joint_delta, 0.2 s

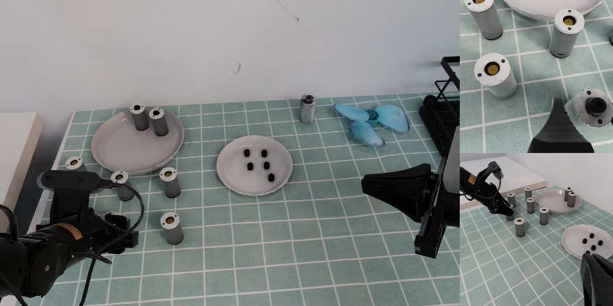R joints 4 82 -30 -79 -54 45, 297 -122 193, 49 81 -32, 85 -52 0, 0. L joints -7 93 -29 0 -14 -1, 351 251 44, 67 -9 -73, -14 -99 0, 43. Camera 18 36 566, 67 3 -74, -1 -100 -5

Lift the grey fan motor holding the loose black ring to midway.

L498529543500374496501
